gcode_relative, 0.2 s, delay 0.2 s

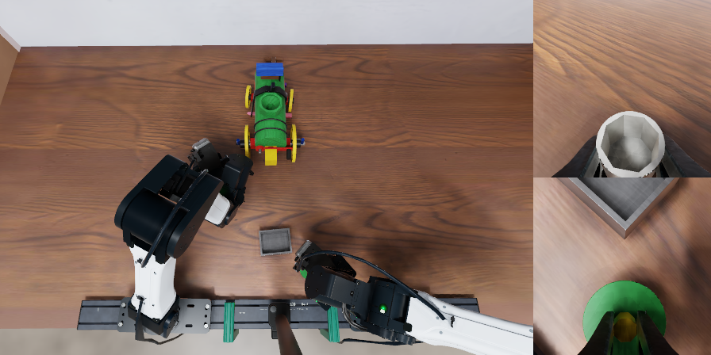R 96 -75 45, 34 35 -87, 73 -69 0, 11. L 390 203 17, 76 51 -41, 55 -83 -1, 31. Camera 56 27 794, 34 0 -94, 0 -100 0

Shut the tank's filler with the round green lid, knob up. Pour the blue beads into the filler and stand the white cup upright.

T1 G91 G1 X0.0 Y0.0 Z0.0 A0.0 B0.0 C0.0 S0.0
T2 G91 G1 X0.3 Y0.1 Z0.3 A0.0 B0.0 C0.0 S15.5
